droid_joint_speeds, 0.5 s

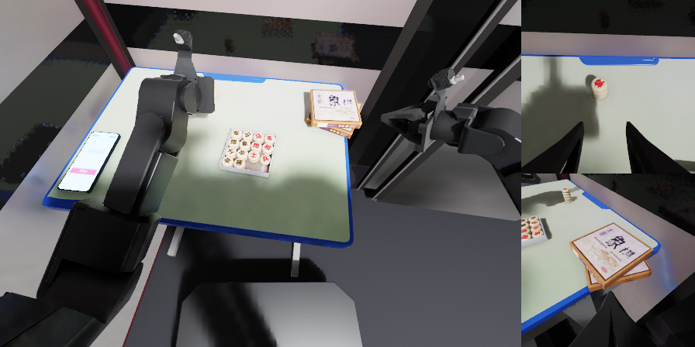R joints -14 41 9 -89 -48 41 35, 573 -250 75, 60 67 -43, 74 -67 0, 0. L joints 23 -12 -20 100 13 15 -64, 646 156 88, 80 -11 -59, -13 -99 1, 42. Torso joints 120. Base. Camera 217 24 449, 51 0 -86, -1 -100 0

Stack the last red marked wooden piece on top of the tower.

[0.00, 0.00, 0.00, 0.00, 0.00, 0.00, 0.00, 1.00, -0.01, -0.01, 0.01, 0.01, 0.00, 0.00, 0.00, 0.58, 0.000, 0.000, 0.000, 0.000]
